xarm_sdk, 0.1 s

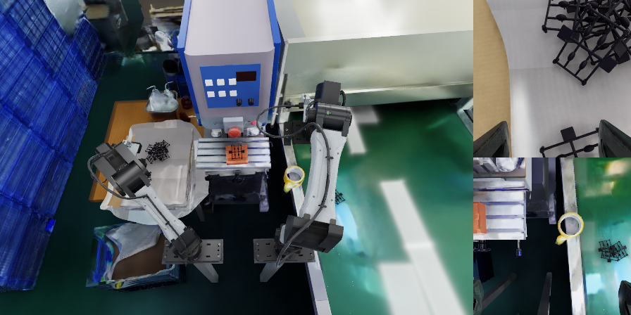R 273 -206 477, 46 0 -89, -1 -100 0, 98. L 384 446 135, 55 -2 -83, -13 -99 -6, 64. Camera -180 -4 1106, 52 1 -85, -1 -100 -1
right.set_servo_cartesian([273.3, -206.2, 477.3, -179.9, -27.1, -0.6])
right.set_gripper_position(850)
left.set_servo_cartesian([384.0, 446.0, 134.5, -176.0, -33.3, -9.8])
left.set_gripper_position(552)

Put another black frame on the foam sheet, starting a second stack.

left.set_servo_cartesian([412.4, 423.4, 132.0, -178.3, -35.5, -34.9])
left.set_gripper_position(525)
